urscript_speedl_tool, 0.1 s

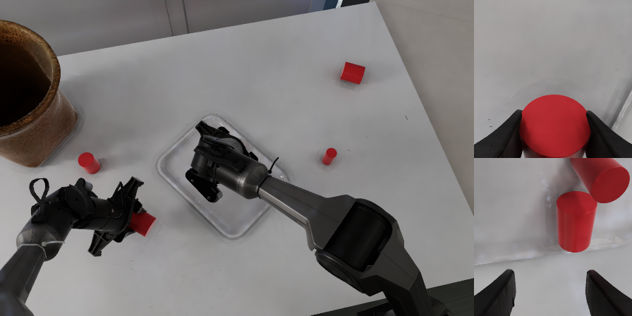R -3 815 332, 18 89 43, -73 -17 66, 53. L -212 846 192, 30 94 15, 51 -29 81, 44. Camera 901, 0 93 36, 100 0 0

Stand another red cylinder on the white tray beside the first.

speedl(in_tool([-0.074, -0.035, 0.018, 0.15, 0.09, 0.66]), a=5) # right
rq_move(116) # right
speedl(in_tool([-0.023, 0.094, 0.022, -0.27, 0.21, 0.38]), a=5) # left
rq_move(255) # left
